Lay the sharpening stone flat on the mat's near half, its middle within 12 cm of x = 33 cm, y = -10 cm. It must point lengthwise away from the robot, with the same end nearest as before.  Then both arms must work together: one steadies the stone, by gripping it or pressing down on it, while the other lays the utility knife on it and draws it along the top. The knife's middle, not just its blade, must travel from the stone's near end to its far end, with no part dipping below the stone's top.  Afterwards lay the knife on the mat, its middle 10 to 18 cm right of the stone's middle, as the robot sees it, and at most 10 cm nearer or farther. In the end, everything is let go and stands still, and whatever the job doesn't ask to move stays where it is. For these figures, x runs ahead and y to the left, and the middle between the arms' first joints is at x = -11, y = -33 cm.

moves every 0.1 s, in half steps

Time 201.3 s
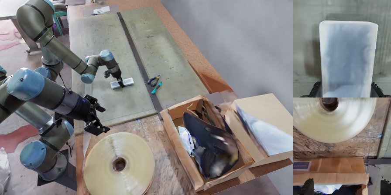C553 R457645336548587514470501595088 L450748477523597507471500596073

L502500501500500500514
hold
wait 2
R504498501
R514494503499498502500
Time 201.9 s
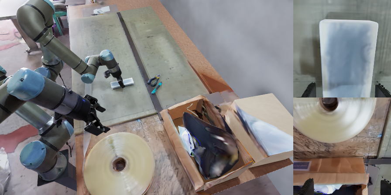C553 R458645336548587514470501595088 L451748477523597507471500596080

R531486507501494504500
R551480512500490506500
R568476518500486511500
R587480529500484513500
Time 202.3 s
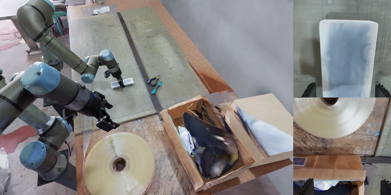C553 R467642339543589517464499593088 L451748477523597507471500596080

R604486542499482515500
R621498559497480514500
R636510577495478515500
R649528601495476515500
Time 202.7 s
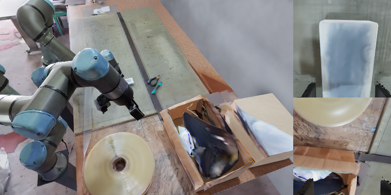C553 R490642350532593520452497588088 L451748477523597507471500596080

R652548625494474517500
R649572652492474516500
R640596676490474516500
R625620701488474515500
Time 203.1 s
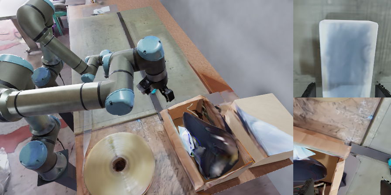C553 R517655379519596519438496579088 L451748477523597507471500596080

R606638719489472513500
R578656730487472512500
R551668734486474510500
R525676730486476510500
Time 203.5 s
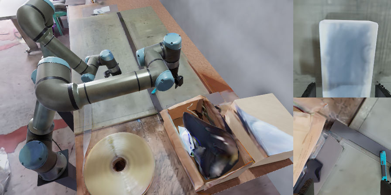C553 R531684421509599513426497567088 L451748477523597507471500596080

R499676719487478508500
R478672701487478506500
R463660678488480504500
R456642650490484505500
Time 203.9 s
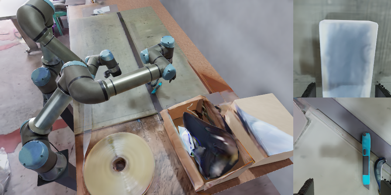C553 R527714457504600506418499557088 L451748477523597507471500596080

R456618620492488504500
R462590586495490502500
R475556552496494501500
R490524522
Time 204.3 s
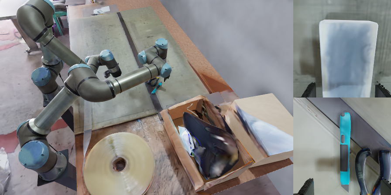C553 R521729472502600503415500552088 L451748477523597507471500596080

R496506505
hold
hold
hold
R500506500501500503460 L494500498501500496500
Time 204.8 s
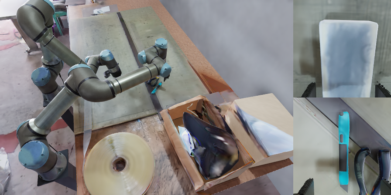C553 R521729472502600503415500552088 L450748477523597507471500596080

R501508498501500503460 L489500496503500491500
R502516494502500507460 L481498493504500482500
R506520489502500507460 L477496492506500477500
R506528489500500511468 L476494491507500475500
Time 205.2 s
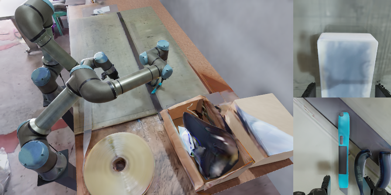C553 R521732471498600504415496552040 L447748476533594510471500596080

R508528490501500509480 L476494491507500475500
R506530489500500511493 L476494491507500475500
R507528488502500511500 L474496490507500475500
R506530489502500511500 L474498490509500476500
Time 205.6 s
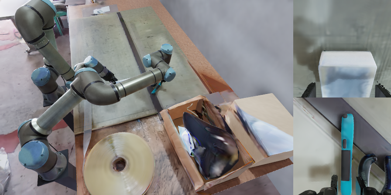C553 R522737469491600504415490552027 L442748475548587515471500596080

R505530491502502511500 L474498490507500475500
R503530492502502507500 L474498490507500475500
R500530494 L474498490507500475500
R498528495 L472498490507500481500
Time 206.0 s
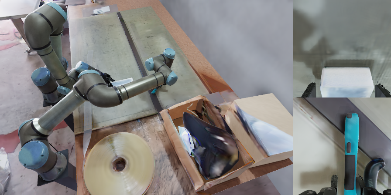C553 R522743468487599505416486553027 L437747473561577518471500596080

R499520497 L472498490505500487500
R499512497 L477498492502500494500
R501508498 L483500494
R498500499 L492498497
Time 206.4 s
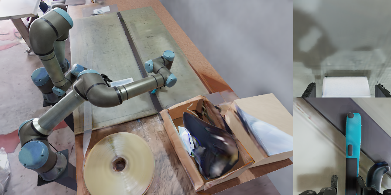C553 R522746468487599505416486553027 L432747472564575520471500596080

R497498501
R494498504
R494496506
R492500505
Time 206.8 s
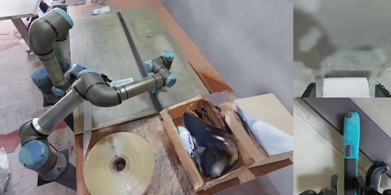C553 R521746468487599506416486553027 L432747472564575520471500596080

R495504502
R496508501 L501500498500500500460
R496514501 L501500498500500500460
R496512501 L501500498500500500460
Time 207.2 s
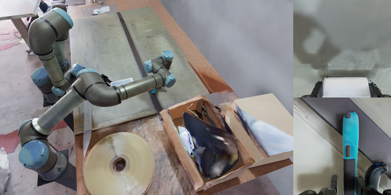C553 R521746468488599506416487553027 L432747472564575520471500596062

R496512501 L502500501500500500460
R494512500 L500500500500500500460
R494512500 L500500500500500500460
R494512500497498501473 L500500500500500500460
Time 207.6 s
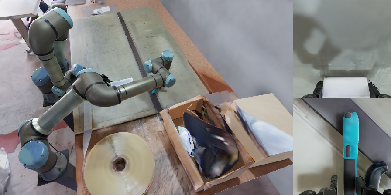C553 R521746468488599506416487553027 L432747472564575520471500596060

R494510500497498501473
R494510498499498502473
R494508498499500502488
R496500499
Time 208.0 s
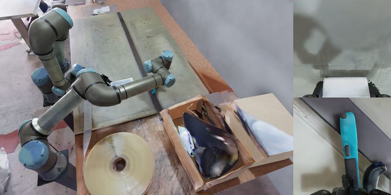C553 R520746469488599506416487552000 L432747472564575520471500596060

R497488497
R499478497
R500470500
R502474501
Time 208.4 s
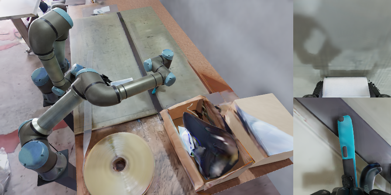C553 R520744468487599505416486552000 L432747472564575520471500596060

R502476501
R502476501
R502474501
R502480501
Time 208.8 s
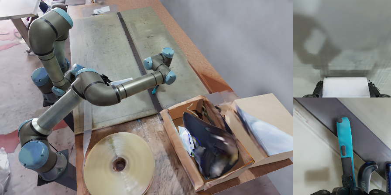C553 R520740468487599505416486552000 L432747472564575520471500596060

R502482501
R502482501
R502480501
R502480501
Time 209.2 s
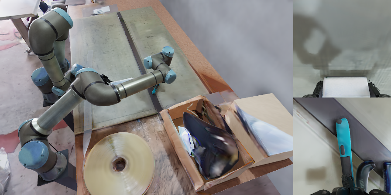C553 R520738468487599505416486552000 L432747472564575520471500596060

R502482501
R502484501
R502484501
R502484501
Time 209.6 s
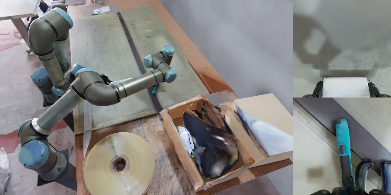C553 R520737468487599505416486552000 L432747472564575520471500596060

R502484501
R500486500
R502486501
R502488501
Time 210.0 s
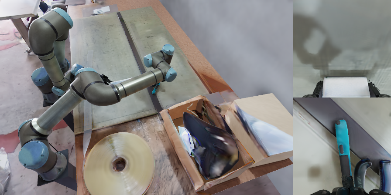C553 R520735468487599505416486552000 L432747472564575520471500596060

R502490501
R500494500
R500492500
R500492500
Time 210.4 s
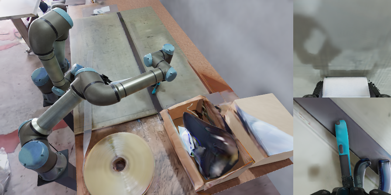C553 R520734468487599505416486552000 L432747472564575520471500596060

R500490500
R502488501
R502486501
R502488501
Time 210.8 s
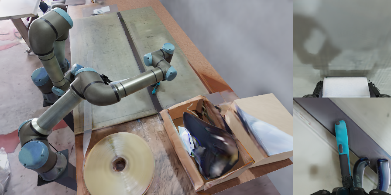C553 R520733468487599505416486552000 L432747472564575520471500596060

R500494500
R502494501
R502494501
R502494501
hold
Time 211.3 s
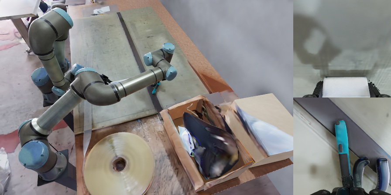C553 R520732468487599505416486552000 L432747472564575520471500596060

hold
R498502495500498500535
R495506492497496501535
R490512486497494503535
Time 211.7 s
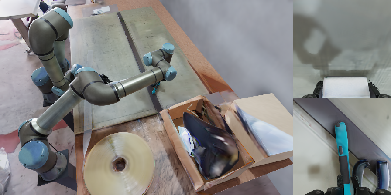C553 R519732468487599505415486551018 L432747472564575520471500596060

R491516484497494503523
R490518486499494504511
R497510486499494502500
R494510487
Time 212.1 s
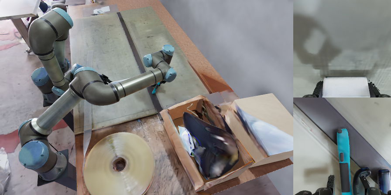C553 R518735465485599503413485548035 L432747472564575520471500596060

R492514487497494501500
R496508492
R496508492
R495510492499498502500
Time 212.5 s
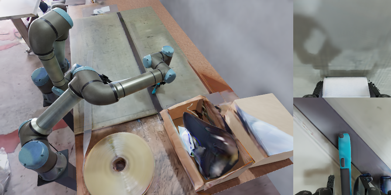C553 R517737463485599502412486546035 L432747472564575520471500596060

R493512489499496504500
R497506490
R498508493
R496512492499498502500
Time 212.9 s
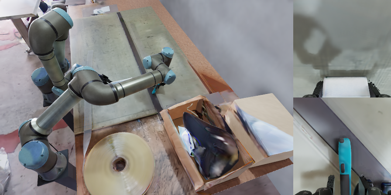C553 R516738462483599501412484545035 L432747472564575520471500596060

R498506493
R496506492499496502500
R498504495
R498504495
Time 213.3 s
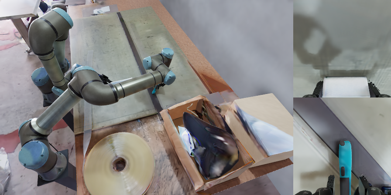C553 R515739461482598500411484543035 L432747472564575520471500596060

R498506495497498501500
R498506493
R499504496
R497510497
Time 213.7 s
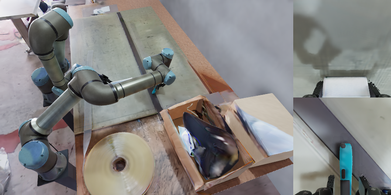C553 R515739460482598499411484543035 L432747472564575520471500596060

R497508497
R498508495499498502500
R498504495
R499504496
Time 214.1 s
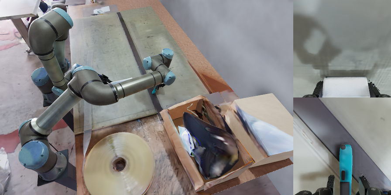C553 R515740460481598499411484542035 L432747472564575520471500596060

R498510495499498502500
R499504496
R498504495
R499504496
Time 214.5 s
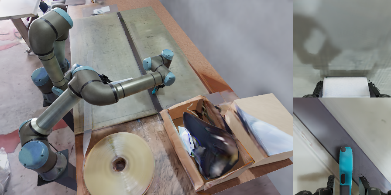C553 R514741459481598499410483541035 L432747472564575520471500596060

hold
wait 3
R500504500
R498506499
R496514499
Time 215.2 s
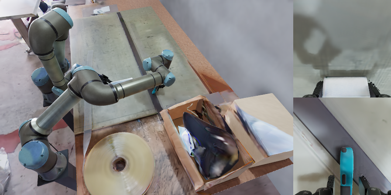C553 R514741459481598499410483541035 L432747472564575520471500596060

R496520499
R496522501
R496522501
R494520500
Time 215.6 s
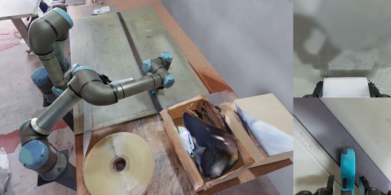C553 R514745459481598499410483541035 L432747472564575520471500596060

R496514501
R496508501
R497504501
R497502501
